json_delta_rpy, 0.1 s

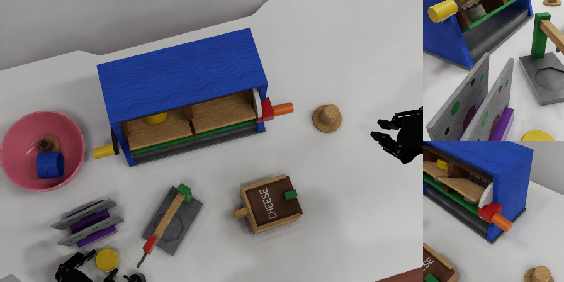R 341 -269 172, 51 44 -74, 64 -77 -1, 19. L 288 233 27, 44 -64 -63, -82 -57 0, 47. Camera 179 64 947, 28 -9 -96, -30 -95 0

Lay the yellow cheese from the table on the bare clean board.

{"right": {"grip": 0.32}, "left": {"position": {"x": 1.2, "y": -0.4, "z": -2.6}, "grip": 0.73}}
